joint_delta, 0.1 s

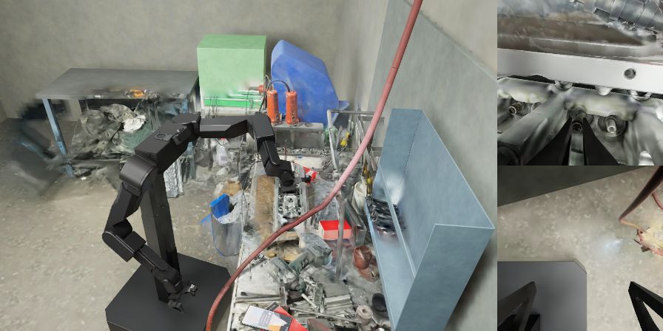R joints 23 8 -3 -79 -7 4 30, 313 -271 -328, 44 0 -90, 0 -100 0, 99. L joints 94 -16 -105 75 113 81 -60, 665 151 116, 13 23 -96, 39 -91 -17, 11. Torso joints 12. Base. Camera 983 -1187 1214, -30 77 -56, 93 37 0

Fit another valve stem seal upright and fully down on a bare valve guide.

L496500503500499500503495
